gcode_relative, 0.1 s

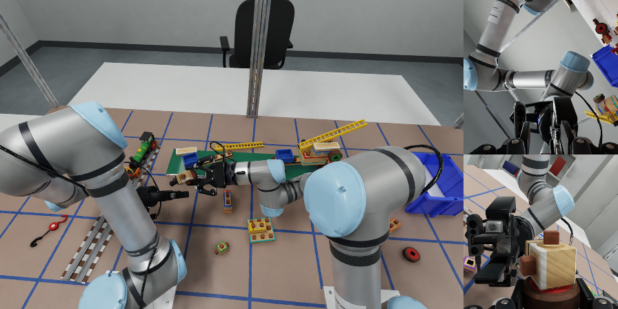R 389 226 219, 6 96 -27, 80 11 58, 52. L 325 241 201, -6 -96 28, 59 -26 -76, 34. Camera -110 57 897, 67 3 -74, 6 -100 1

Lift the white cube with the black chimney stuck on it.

T1 G91 G1 X0.0 Y0.0 Z0.0 A0.0 B0.0 C0.0 S10.9
T2 G91 G1 X0.0 Y1.7 Z-0.5 A0.0 B0.0 C0.0 S34.0
